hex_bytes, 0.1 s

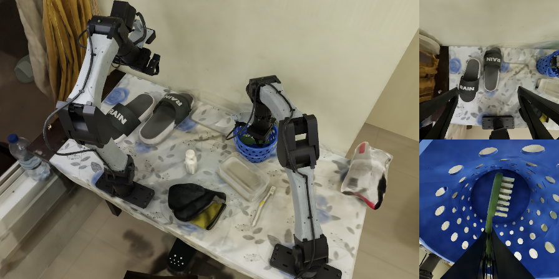R 177 958 713, 3 99 -16, 53 12 84, 5. L -212 714 834, 19 88 44, 91 1 -42, 98. Camera 1028, 0 80 61, 100 0 0

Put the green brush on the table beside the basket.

8008057F87FC8097FFFFF800800800800800800000
